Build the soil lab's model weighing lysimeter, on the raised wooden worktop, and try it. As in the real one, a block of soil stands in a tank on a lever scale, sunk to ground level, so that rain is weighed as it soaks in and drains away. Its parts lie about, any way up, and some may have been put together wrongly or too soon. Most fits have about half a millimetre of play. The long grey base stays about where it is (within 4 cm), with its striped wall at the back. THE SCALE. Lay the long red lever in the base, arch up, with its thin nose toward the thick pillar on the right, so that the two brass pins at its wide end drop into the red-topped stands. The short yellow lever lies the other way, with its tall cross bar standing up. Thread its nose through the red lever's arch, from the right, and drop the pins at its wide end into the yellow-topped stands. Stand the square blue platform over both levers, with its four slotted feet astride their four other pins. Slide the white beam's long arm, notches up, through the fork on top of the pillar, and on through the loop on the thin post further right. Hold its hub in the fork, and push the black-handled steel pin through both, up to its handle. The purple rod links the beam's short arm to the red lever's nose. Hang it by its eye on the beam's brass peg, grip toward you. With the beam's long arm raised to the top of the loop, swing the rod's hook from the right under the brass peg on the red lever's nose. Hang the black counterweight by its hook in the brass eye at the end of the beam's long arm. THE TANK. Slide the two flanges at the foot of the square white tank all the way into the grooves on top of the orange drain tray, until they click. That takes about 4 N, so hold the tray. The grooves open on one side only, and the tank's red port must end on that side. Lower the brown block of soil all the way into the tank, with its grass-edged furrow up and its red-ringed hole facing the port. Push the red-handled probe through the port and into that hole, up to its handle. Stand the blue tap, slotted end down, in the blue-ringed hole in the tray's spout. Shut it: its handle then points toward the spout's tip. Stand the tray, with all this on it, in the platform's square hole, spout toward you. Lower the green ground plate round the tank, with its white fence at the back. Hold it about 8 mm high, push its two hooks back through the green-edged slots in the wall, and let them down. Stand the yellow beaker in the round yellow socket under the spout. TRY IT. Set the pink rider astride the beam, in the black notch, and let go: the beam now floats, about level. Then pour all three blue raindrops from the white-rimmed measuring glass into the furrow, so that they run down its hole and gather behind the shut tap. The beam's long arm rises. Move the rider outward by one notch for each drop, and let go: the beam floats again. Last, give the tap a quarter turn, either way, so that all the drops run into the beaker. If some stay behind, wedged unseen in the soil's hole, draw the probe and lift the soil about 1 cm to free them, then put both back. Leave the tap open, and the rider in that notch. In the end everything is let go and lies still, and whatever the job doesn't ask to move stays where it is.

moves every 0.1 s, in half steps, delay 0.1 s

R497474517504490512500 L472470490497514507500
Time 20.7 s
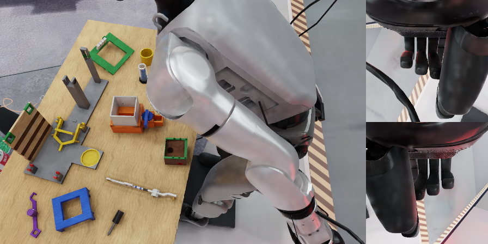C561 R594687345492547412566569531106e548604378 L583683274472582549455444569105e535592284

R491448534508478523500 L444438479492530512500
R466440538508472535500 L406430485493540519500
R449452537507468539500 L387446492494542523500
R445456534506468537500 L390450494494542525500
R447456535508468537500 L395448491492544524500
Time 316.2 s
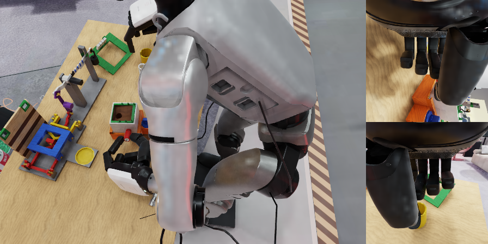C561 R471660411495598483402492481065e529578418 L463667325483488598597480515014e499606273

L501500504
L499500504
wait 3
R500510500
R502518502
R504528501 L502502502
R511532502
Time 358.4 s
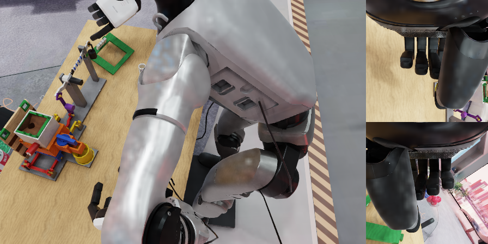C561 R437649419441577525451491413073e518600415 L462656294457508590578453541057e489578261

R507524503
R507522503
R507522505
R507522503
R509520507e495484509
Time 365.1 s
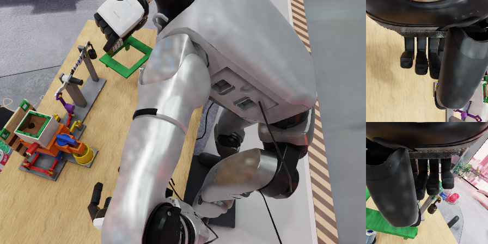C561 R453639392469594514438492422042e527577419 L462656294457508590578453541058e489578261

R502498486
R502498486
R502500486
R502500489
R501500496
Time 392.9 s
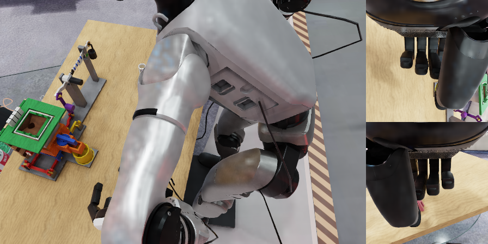C561 R510670384482588455409502541044e557586377 L462656294457508590578453542059e489578261

R500502502500500502492
R503504504500500500492
R502502502500500500464
R502500500500500500468
R500500500500500500493
R500500500500502500493
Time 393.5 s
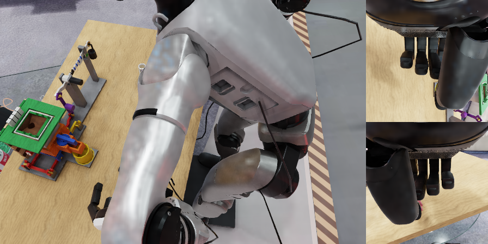C561 R510670384482588456409502541013e557587377 L462656294457508590578453542059e489578261

R500498500500502500493
hold
hold
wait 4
R496476501500498502493
R492452499
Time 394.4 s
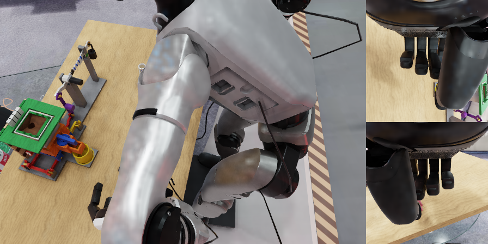C561 R511669384482588456409502541013e557586376 L462656294457508590578453542059e489578261

R460448490500492510493
R430458481501486516493
R421472479499482518493
R421476479501480518493
R419476477501480518493
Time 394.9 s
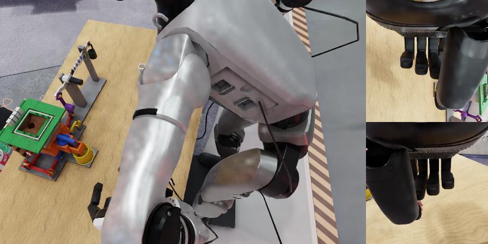C561 R500662381480587454405495532013e557584377 L462656294457508590578453542059e489578261

R421476479501482518493
R421476477501482518493
R419474475499480518493
R421474475499482518493
R418472473499482518493
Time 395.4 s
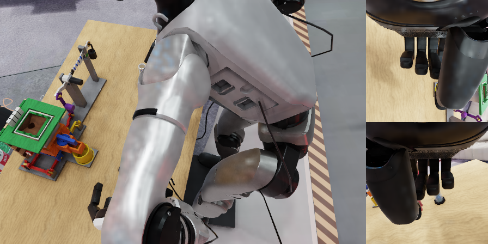C561 R484658378477585453403483518013e555592381 L462656294457508590578453542059e489578261

R417470473499482518493
R420468473499482518493
R421464477498484514493
R420458481498486512493
R420454485498488511493
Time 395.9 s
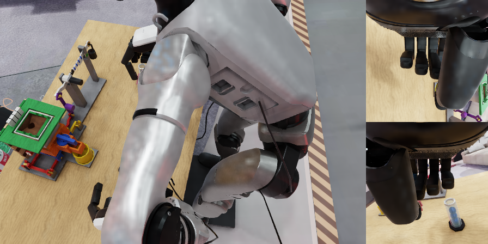C561 R467653374475583451404474505013e549602386 L462656294457508590578453542059e489578261

R415442490499492506493
R406432495498494502493
R398422499500500498493
R401424502499504494493
R409436501500516486493
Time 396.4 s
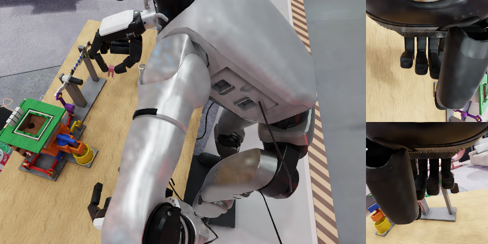C561 R448642374478584450403476503013e535613391 L462656294457508590578453542059e489578261

R422452497501522480493e372562487
R447470499503522483493e401544476
R458480501503524483493
R460482501506522485493
R453476500504524487493
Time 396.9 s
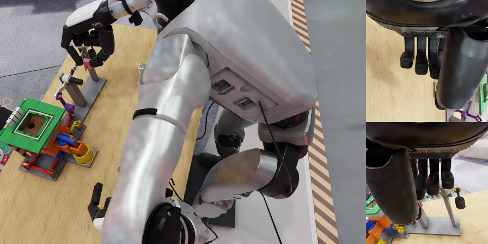C561 R435635372485586452402493518013e513622388 L462656294457508590578453542059e489578261

R470486503505516493493
R474484504503514495493
R474480502504512497493
R468472501504512499493
R470476503506512499493
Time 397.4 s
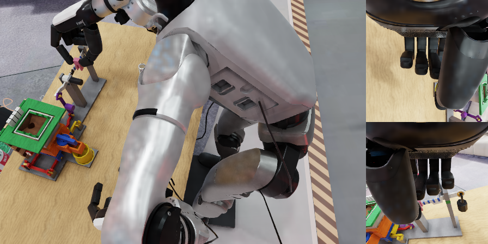C561 R432635372488588454404501527013e501623384 L462656294457508590578453542059e489578261

R470476503506510499493
R472476501504510499493
R476478502504508501493
R478482502505506503493
R480480501503504508493
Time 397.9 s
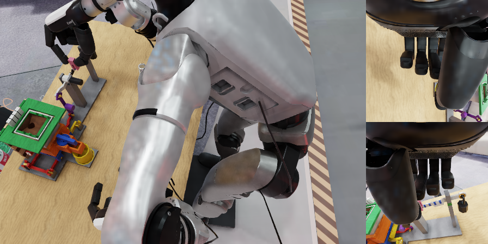C561 R430635372491589455406506533014e495623382 L462656294457508590578453542059e489578261

R480478499503502508493
R480474501504502510493
R480474501504500510493
R482474501504500510493
R484474499504500510493
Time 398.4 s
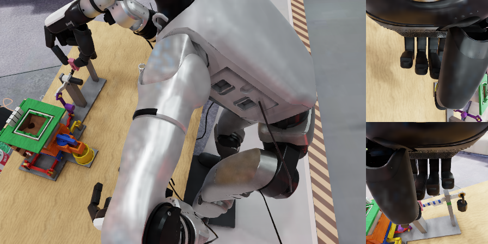C561 R429635372490589456406506533014e494622381 L462656294457508590578453542059e489578261

R488480500503500508493
R492488501
R496492501
R498494500
R498496500
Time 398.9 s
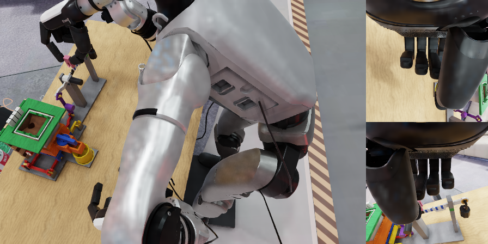C561 R428633372488589457406503533014e493622381 L462656294457508590578453542059e489578261

hold
hold
hold
R496502499498500502493
R493506497
R493512493494498503493
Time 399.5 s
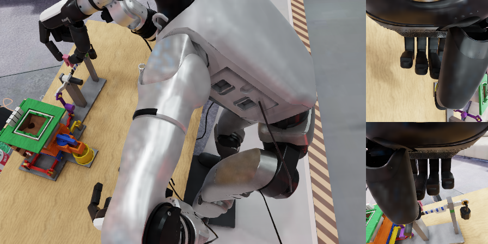C561 R426632372485589457406500534014e493622381 L462656294457508590578453542059e489578261

R496518490494498499493
R501522492493498497493
R499520496
R502518498
R504512497
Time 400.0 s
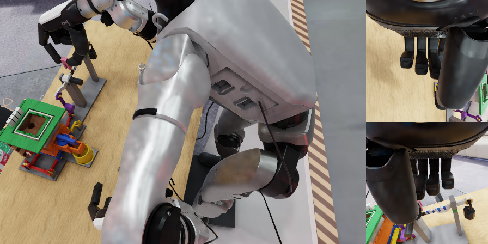C561 R425634371485588455406501533014e495623381 L462656294457508590578453542059e489578261

R504508497
R504508497
R504506497
R504506497
R504506497
R502504498
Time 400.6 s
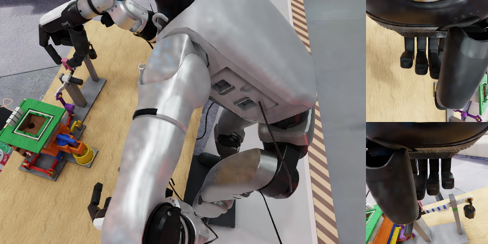C561 R426635371486588454406502533014e495623381 L462656294457508590578453542059e489578261

R502504500
hold
hold
hold
hold
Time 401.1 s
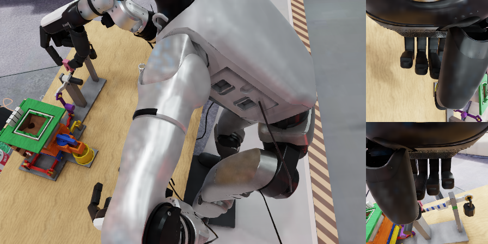C561 R426636371486588454406502533014e495623381 L462656294457508590578453542059e489578261

R498502500
R500506500
R500510500
R502512498502500500493
R500512498
R500512498
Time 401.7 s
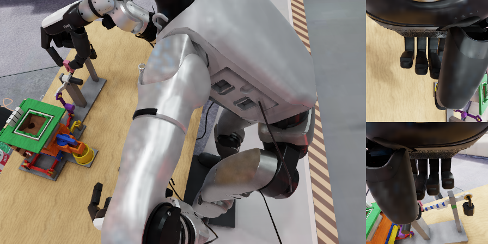C561 R426637371486588455406502533014e497623381 L462656294457508590578453542059e489578261

R500512498
R499512496
R499512496
R499512496
R501512496
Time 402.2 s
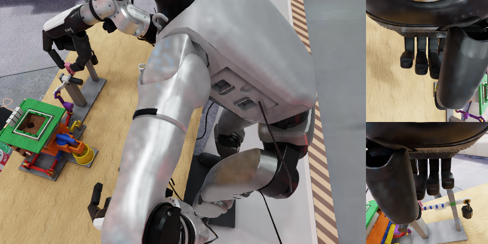C561 R426640371486588455406502533014e498624380 L462656294457508590578453542059e489578261

R499512496
R499510496
R499510496
R502508498
R501504496
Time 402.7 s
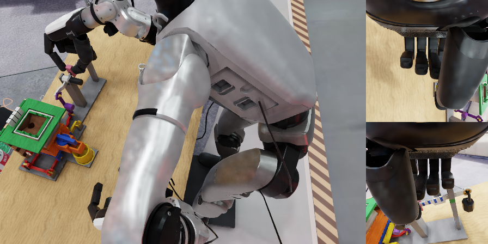C561 R426642371486588455406502533014e499624380 L462656294457508590578453542059e489578261

hold
hold
hold
hold
hold
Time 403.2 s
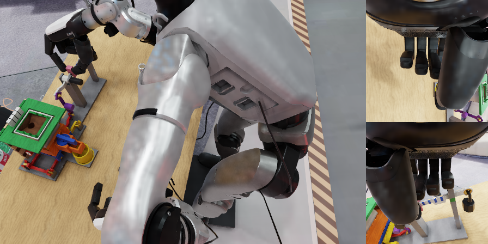C561 R426642371486588455406502533014e500624380 L462656294457508590578453542059e489578261

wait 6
R500500502500500500531
R500500502500500500531
R500500500500500500519
R500500500500500500506
hold
hold
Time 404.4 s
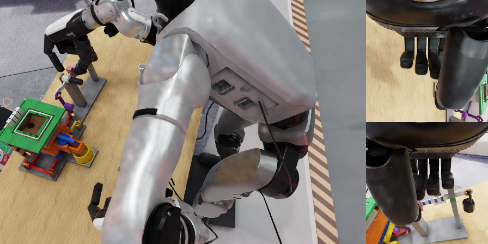C561 R426642371486588455406502533030e499624380 L462656294457508590578453542059e489578261

hold
R500488502
R501478504
R505458505503500504500
R507442505506500509500
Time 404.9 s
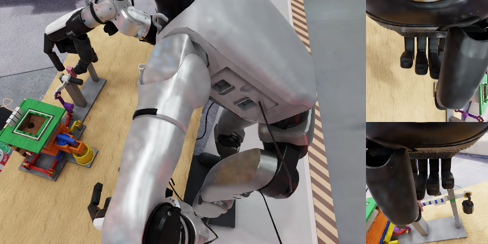C561 R427640371487588455406502533031e501624381 L462656294457508590578453542059e489578261

R520452499513498520505
R533468492521494531505
R541480481525490538505
R535474476525488542500
R531472468524486545505
